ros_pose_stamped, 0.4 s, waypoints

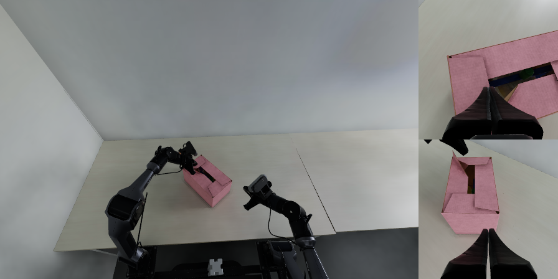R 227 -184 256, 62 50 -61, 63 -78 0, 0. L 400 57 205, 25 -53 -81, -89 -45 2, 0. Camera -76 10 987, 64 -4 -77, -4 -100 2
right_pose: {position: {x: 0.2274, y: -0.1845, z: 0.2558}, orientation: {x: -0.845, y: -0.301, z: -0.417, w: 0.147}}
right_gripper: {position: 0.0000}
left_pose: {position: {x: 0.4005, y: 0.0567, z: 0.2051}, orientation: {x: 0.812, y: -0.496, z: 0.256, w: 0.170}}
left_gripper: {position: 0.0000}

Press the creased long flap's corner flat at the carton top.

right_pose: {position: {x: 0.2275, y: -0.1844, z: 0.2559}, orientation: {x: -0.844, y: -0.303, z: -0.417, w: 0.146}}
left_pose: {position: {x: 0.3688, y: 0.0995, z: 0.1928}, orientation: {x: 0.818, y: -0.474, z: 0.284, w: 0.163}}
